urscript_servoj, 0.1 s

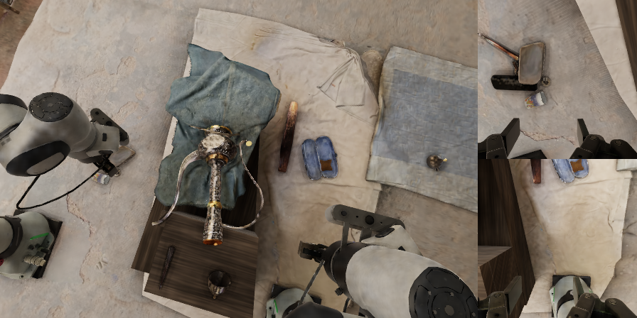R joints -1 -59 9 -147 9 87 2, 235 -407 413, -1 1 -100, 2 -100 -1, 63. L joints -7 -12 -32 -143 -10 118 -8, 291 225 198, -21 11 -97, -41 -91 -1, 70. Camera 277 -207 1045, 16 5 -99, 27 -96 0
servoj([-0.0233, -1.0309, 0.1569, -2.5576, 0.1513, 1.5110, 0.0426]) # right
rq_move(73) # right
servoj([-0.1252, -0.2111, -0.5597, -2.4930, -0.1715, 2.0575, -0.1432]) # left
rq_move(51) # left

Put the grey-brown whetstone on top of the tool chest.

servoj([0.0467, -1.1768, 0.3024, -2.5417, 0.2952, 1.3738, 0.2169]) # right
rq_move(71) # right
servoj([-0.0729, 0.0901, -0.5289, -2.3760, 0.0446, 2.1394, -0.0669]) # left
rq_move(53) # left
